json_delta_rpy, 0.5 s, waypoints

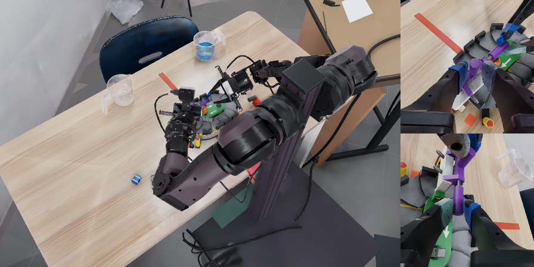R 329 1 121, 29 86 -42, 87 -4 50, 11. L 332 64 144, 59 -63 -50, -73 -69 2, 16. Camera -261 462 1105, 43 -31 -85, -59 -81 0

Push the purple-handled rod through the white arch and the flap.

{"right": {"position": {"x": 0.0, "y": 11.3, "z": 0.5}, "rotation": {"roll": 0.7, "pitch": 0.1, "yaw": 0.1}, "grip": 0.00}, "left": {"position": {"x": -0.7, "y": -0.1, "z": -0.8}, "rotation": {"roll": -0.1, "pitch": 0.1, "yaw": 0.2}, "grip": 0.17}}
